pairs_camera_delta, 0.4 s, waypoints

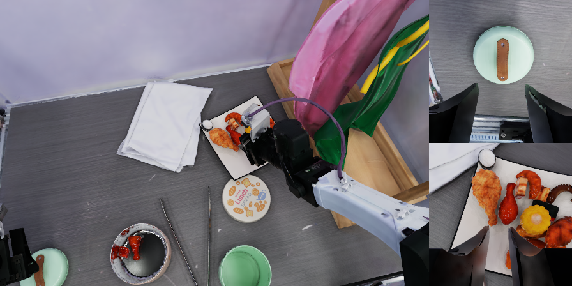R 86 0 750, -57 -37 74, 72 -65 23, 25. L -431 278 605, -8 16 98, 96 -24 11, 57. Camera 769, 0 -43 -90

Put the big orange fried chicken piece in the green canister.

R: position x=-9 y=+9 z=+16 rotation rx=-2.7 ry=-4.0 rz=+1.6 grip=-1 | L: position x=+0 y=+0 z=+0 grip=+1
